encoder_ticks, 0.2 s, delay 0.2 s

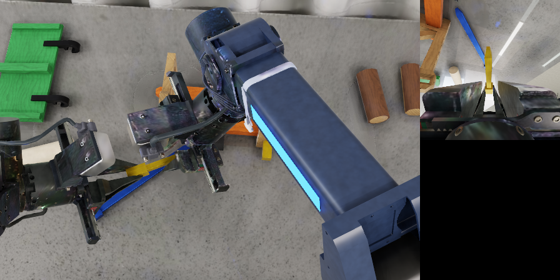R joints 27 146 124 -66 -38 -84, 392 65 140, -26 55 -79, -93 -36 5, 25. L joints 1 118 49 8 56 53, 374 115 128, 30 -83 -47, 93 36 -4, 14. Camera 163 2 834, 35 1 -94, 2 -100 0
2353,3706,3457,1293,1611,1095,25,2064,3389,2607,2137,2680,2656,14

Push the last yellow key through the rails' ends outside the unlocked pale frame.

2319,3702,3530,1190,1612,1052,26,2064,3389,2607,2137,2680,2656,0
